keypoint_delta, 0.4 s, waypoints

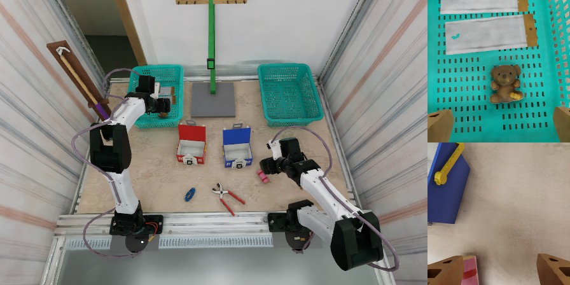R 226 887 407, -23 84 50, 94 5 35, 57. L -269 847 670, 0 84 55, 100 -1 1, 77. Camera 950, -1 87 49, 100 1 0

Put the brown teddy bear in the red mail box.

R469492472517520464503514473 L503529550490522469499519461
